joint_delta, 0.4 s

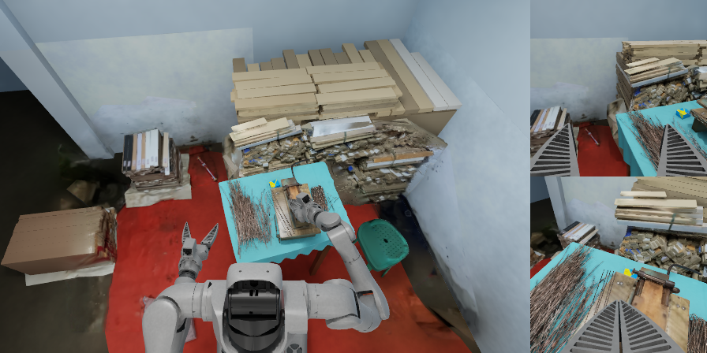R joints -57 -36 3 -147 26 -79 18, 497 -144 195, 65 39 -66, 59 -80 10, 0. L joints 127 -1 -8 -164 -6 16 -5, 348 248 254, 94 -2 -33, -3 -100 -1, 119. Camera -130 -29 1353, 55 1 -83, 1 -100 0

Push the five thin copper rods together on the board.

R871324200678781497379500
